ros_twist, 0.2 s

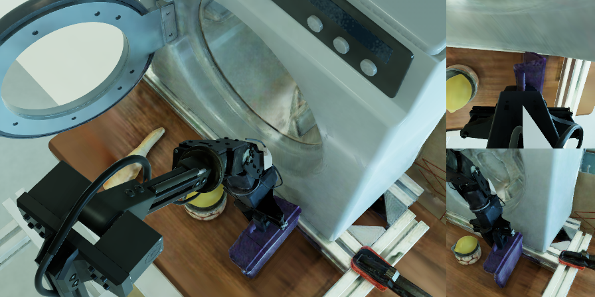R 254 10 90, 11 -25 -96, 12 -96 26, 9. Camera 27 -174 895, 29 32 -90, 75 -67 0

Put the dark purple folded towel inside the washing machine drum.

twist: {linear: {x: -0.020, y: 0.019, z: 0.117}, angular: {x: -0.32, y: -0.10, z: 0.63}}
gripper: {position: 0.000}
